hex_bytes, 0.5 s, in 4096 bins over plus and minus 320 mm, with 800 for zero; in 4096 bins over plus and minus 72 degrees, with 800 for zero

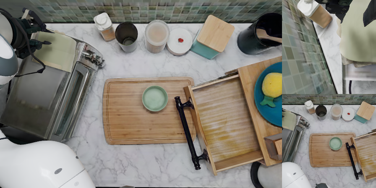R -313 651 211, 10 96 27, -36 29 -89, 32. Camera 946, -2 100 4, 100 2 0

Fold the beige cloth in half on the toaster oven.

7FB8336E08008008007E9
